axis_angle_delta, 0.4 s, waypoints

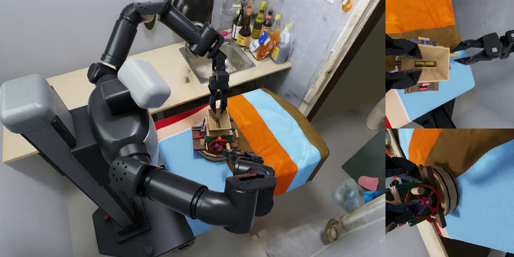R 408 -111 163, 4 73 -68, -90 32 29, 39. L 421 47 272, -17 -47 -87, -94 33 0, 20. Camera 32 -555 1146, 23 53 -82, 92 -40 0

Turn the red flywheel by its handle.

right position: 0.1 0.1 0.0; rotation: 0.29 -0.96 -0.05 0.7; gripper: 0.0
left position: 0.1 0.1 0.0; rotation: 0.78 -0.62 -0.03 0.1; gripper: 1.9
